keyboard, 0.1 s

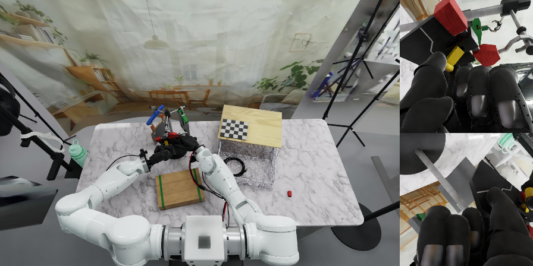R -167 1083 662, -100 9 -2, 2 -1 -100, 6, tips 11 -133 188, 20 -140 178, 11 -119 114, 15 -111 103, 21 -115 96. L -201 1059 630, 15 37 92, 94 -35 -1, 16, tips -23 143 198, -16 155 197, -11 118 119, -7 115 105, 2 117 92. Camera 1290, -2 83 56, 100 3 0

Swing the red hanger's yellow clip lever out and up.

R> x6 L> a1 r2 s1 k4 e1 x16
